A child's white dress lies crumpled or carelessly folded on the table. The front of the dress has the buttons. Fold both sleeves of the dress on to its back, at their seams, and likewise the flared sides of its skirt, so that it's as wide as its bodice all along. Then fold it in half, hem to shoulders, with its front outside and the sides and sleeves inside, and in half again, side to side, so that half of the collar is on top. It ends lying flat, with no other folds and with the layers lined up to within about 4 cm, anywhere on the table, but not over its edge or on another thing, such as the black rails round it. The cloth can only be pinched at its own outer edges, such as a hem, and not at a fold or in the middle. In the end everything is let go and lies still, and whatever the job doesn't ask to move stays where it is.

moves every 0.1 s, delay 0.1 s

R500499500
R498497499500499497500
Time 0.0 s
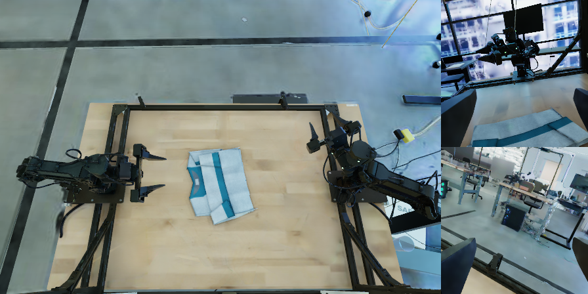C566 R594710376467500594590469531080 L458707324600492500501518402080

R496494499500498493500
R493491499500497490500
R490488498500495487500
R487485498500494484500
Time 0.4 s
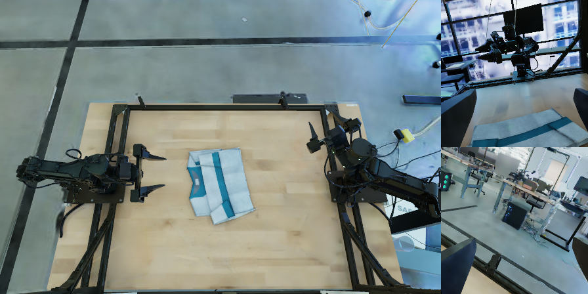C566 R592707376464503593585460534080 L458707324600492500501518402080

R485484498500493481500
R481483498500492479500
R477482498500490477500
R473482499500489475500
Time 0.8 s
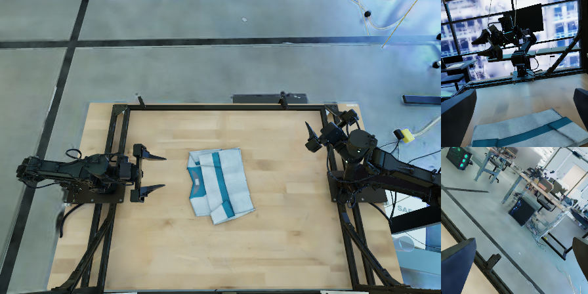C566 R585701375457514589567439542080 L458707324600492500501518402080

R468483499501488473500
R464484499501487472500
R461487498501486472500
R458490498501484472500
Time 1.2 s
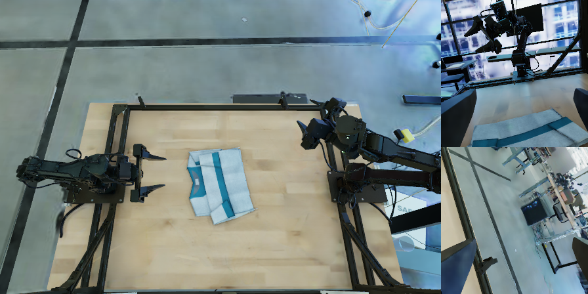C566 R572694374450531581532420550080 L458707324600492500501518402080

R453494497501482471500
R451498497501482471500
R449503495501481471500
R449509495501480471500
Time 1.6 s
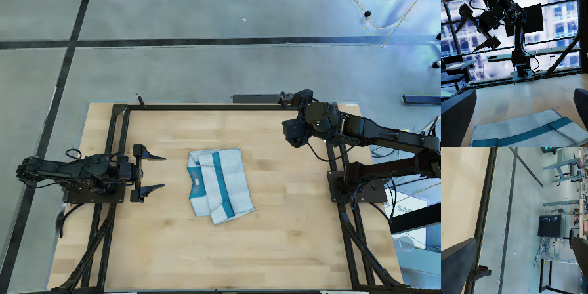C566 R553693373449552568484416552080 L458707324600492500501518402080

R449515493500479472500
R449519491500479474500
R451524490500479475500
R454528488499479475500
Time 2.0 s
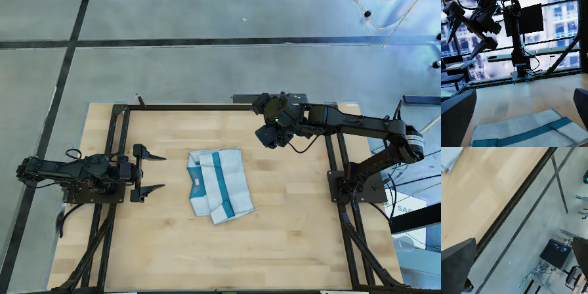C566 R532700370454571554441431540080 L458707324600492500501518402080

R457532487498479476500
R462535486498479478500
R465536485498480480500
R470536485498481482500
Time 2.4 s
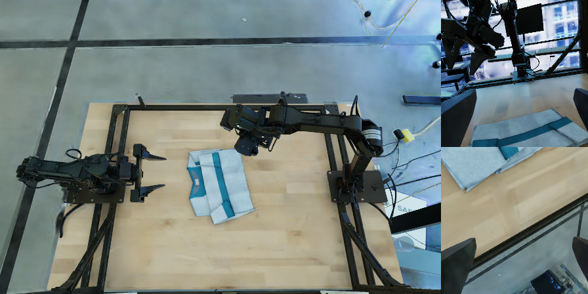C566 R516713364466585540413455520080 L458707324600492500501518402080

R474536486497482483500
R478535486497484485500
R483533486497486487500
R487530487497487489500
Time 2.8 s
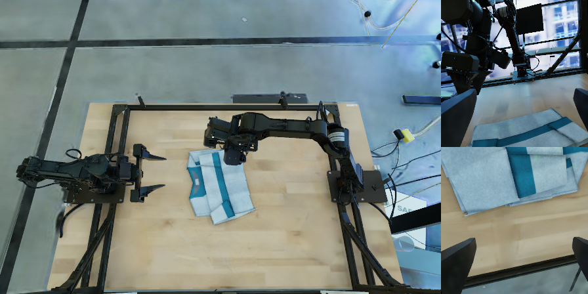C566 R506728358477593529403477499080 L458707324600492500501518402080

R490525489497489490500
R492520492498492492500
R495515494498494495500
R498508496499496497500
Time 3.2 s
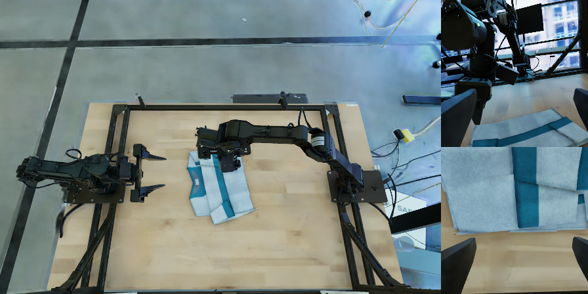C566 R503738354486596524402489486080 L458707324600492500501518402080

R500503498
hold
hold
hold
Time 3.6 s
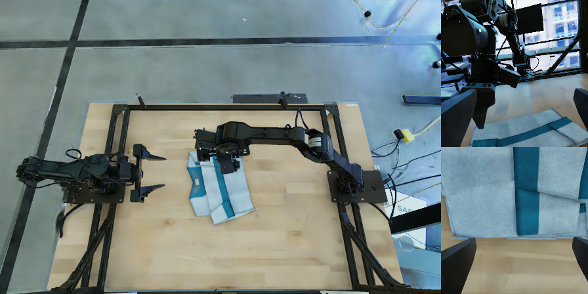C566 R502739353487597522402490483080 L458707324600492500501518402080

hold
R499503501500499500460
R498506502500499500460
R497508502500498500471
R498508501500498500490
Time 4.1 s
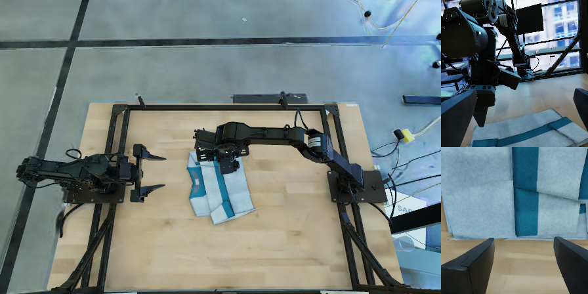C566 R502740353486597522402490483045 L458707324600492500501518402080

R498507501
R498506501
R499505501500499500500
R500504501
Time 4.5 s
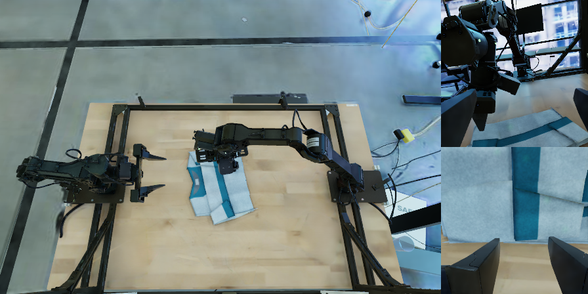C566 R501743354486596522402490481039 L458707324600492500501518402080

R500504500
R499503499
R500504500
R500504500500499500500
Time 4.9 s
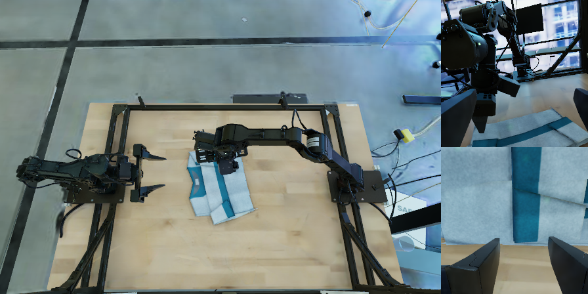C566 R501744354486596523402490481039 L458707324600492500501518402080

R500504500
R500503501
R500504501
R499504500
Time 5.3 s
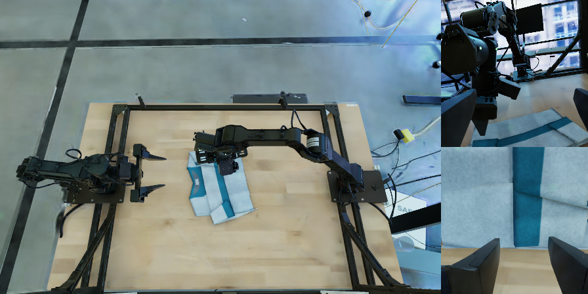C566 R501746354486596522403490480039 L458707324600492500501518402080

R499504500
R500503500
R500504500
R500503500
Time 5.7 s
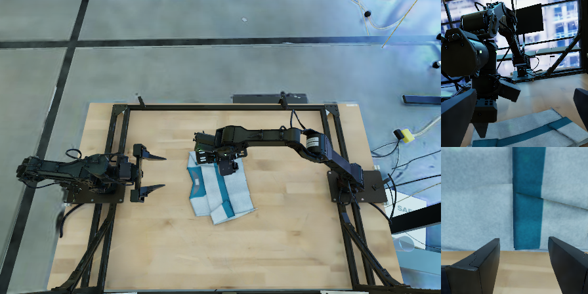C566 R501747354486596522403490480039 L458707324600492500501518402080

hold
hold
hold
R501503500500499499500
R500505500
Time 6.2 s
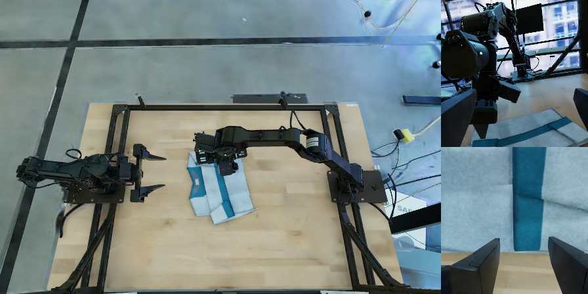C566 R501748354486596522403490480039 L458707324600492500501518402080

R500505501
R500505501
R500504500
R500504500
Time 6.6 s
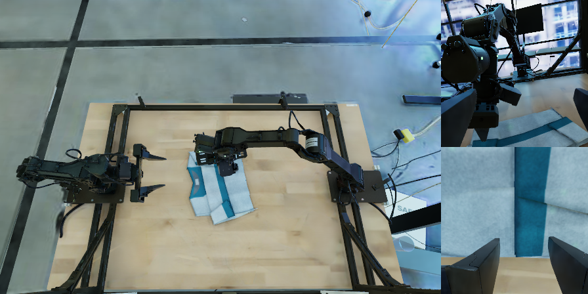C566 R501750354486596522403491479039 L458707324600492500501518402080

R500503500
R500503500
R499503500
R500504500
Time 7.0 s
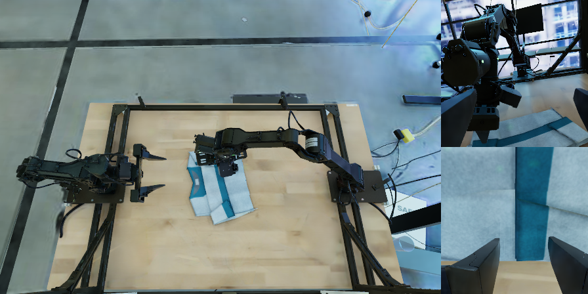C566 R501751354486596522403491479039 L458707324600492500501518402080

R500505500
R500503500
R500503500
R500504500
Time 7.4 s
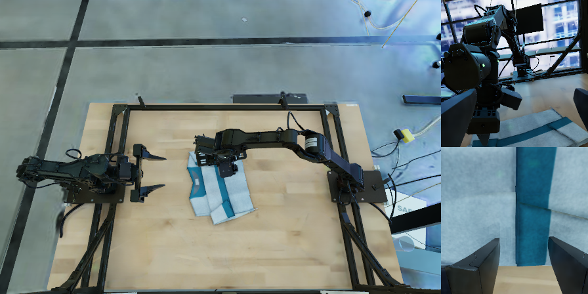C566 R501753354486596522403491479039 L458707324600492500501518402080

R500503500
R500503500
R500502500499499500462
R500501500499499500462
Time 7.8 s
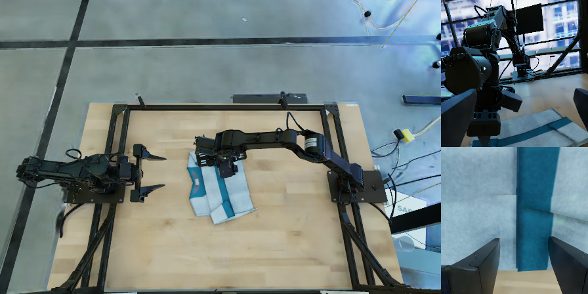C566 R501754354486597522403491479033 L458707324600492500501518402080

R500500500500500500475
R499499500500500500489
R500499500500500500489
R500499500500500500489
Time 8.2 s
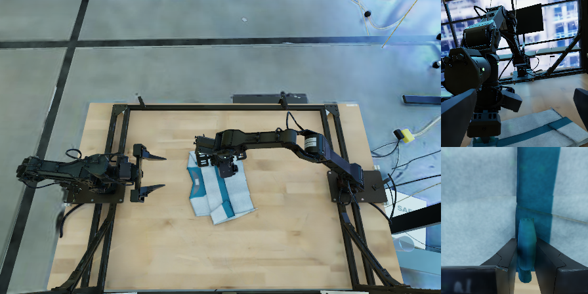C566 R501755354486597521403491478012 L458707324600492500501518402080

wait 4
R505496500498500501490
R509493500496501501490
R511491501495501501490
R511490501495501501490
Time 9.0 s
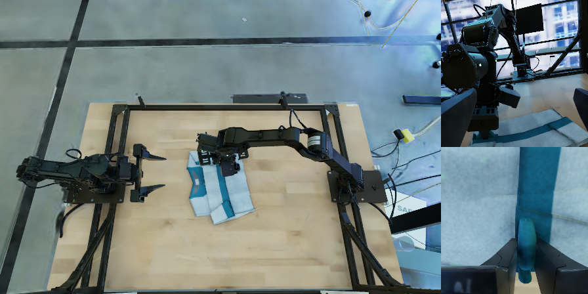C566 R503753355485597518403489479012 L458707324600492500501518402080

R512490501495501501490
R510491501496500501490
R510491500496500501490
R511491501495501502490
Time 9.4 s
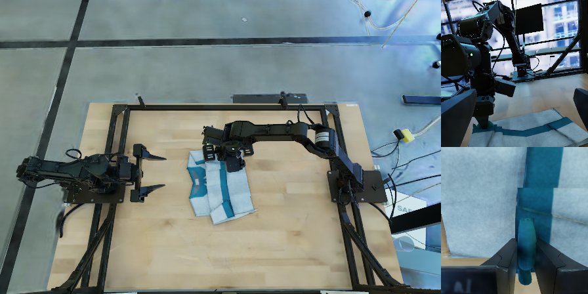C566 R507749355484598512403487482012 L458707324600492500501518402080

R511490502495501502490
R511490502495501502490
R511489501495501502490
R512490501495501501490
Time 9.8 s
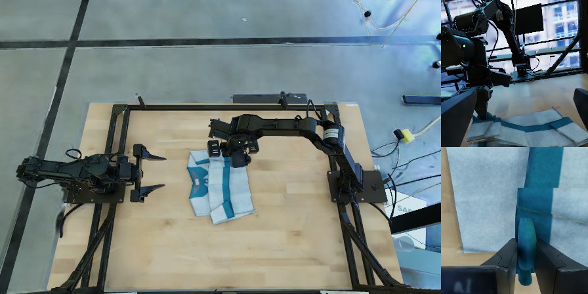C566 R511745356482598505403483484012 L458707324600492500501518402080

R509492501496501501490
R508492502496501502490
R509490502495502502490
R510489501495501502490
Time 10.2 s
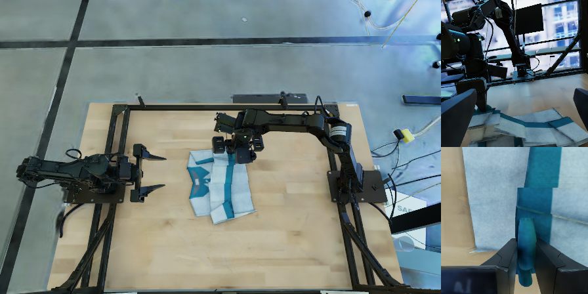C566 R515741356480598500403480487012 L458707324600492500501518402080

R511490502495501502490
R511490501495501502490
R511490502495502502490
R508492501496501502490
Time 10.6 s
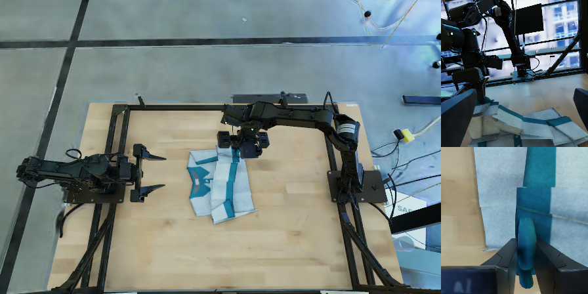C566 R519737357477597493403476491012 L458707324600492500501518402080

R508491501496501502490
R509490501496502502490
R510488502496502503490
R510489503495502503490
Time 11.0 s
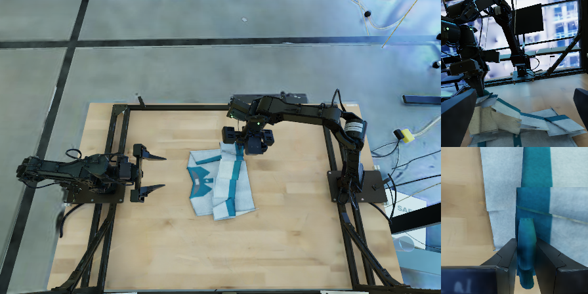C566 R522733357474596488404473494012 L458707324600492500501518402080

R510489502495502502490
R510489502495502502490
R507492501497501502490
R507492501496501502490
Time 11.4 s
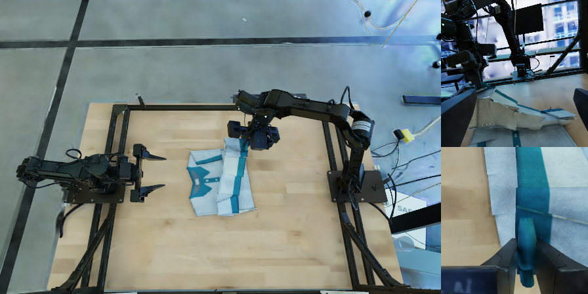C566 R526729358470594483405470499012 L458707324600492500501518402080

R508490502496502502490
R509488503495502503490
R509487503496502503490
R508487502495502503490
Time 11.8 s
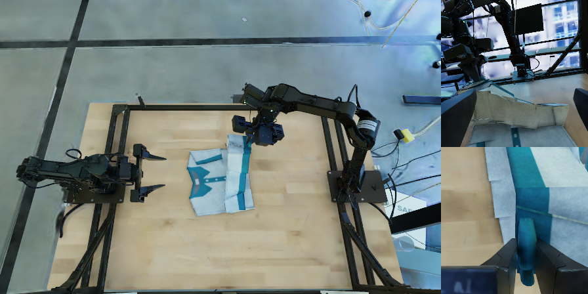C566 R529725359467592478406467504012 L458707324600492500501518402080

R508488502495503503490
R505492502497502502490
R502497501
hold
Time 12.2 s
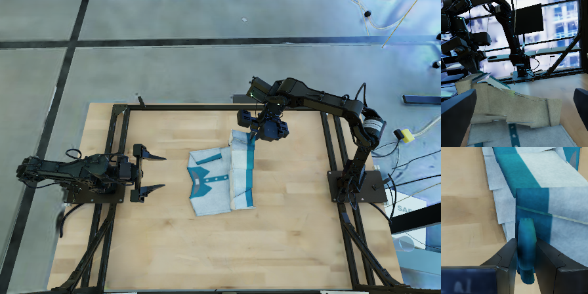C566 R532721360463589474407464509012 L458707324600492500501518402080

hold
hold
hold
hold
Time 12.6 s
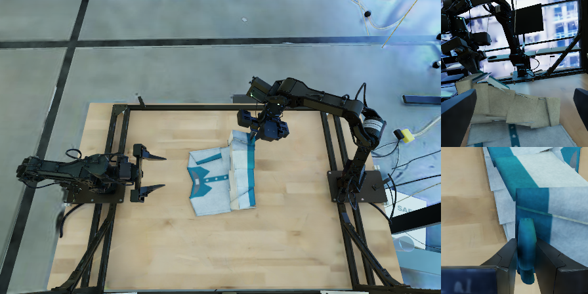C566 R532721360463589474407464509012 L458707324600492500501518402080

hold
hold
hold
hold
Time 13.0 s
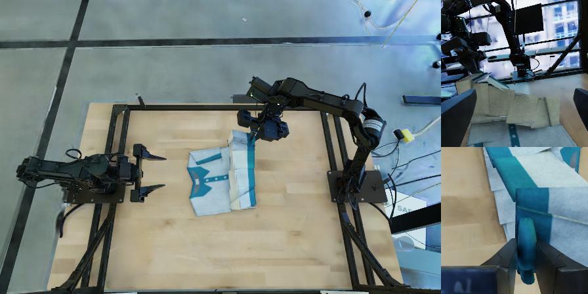C566 R532721360463589474407464509012 L458707324600492500501518402080

hold
hold
hold
hold
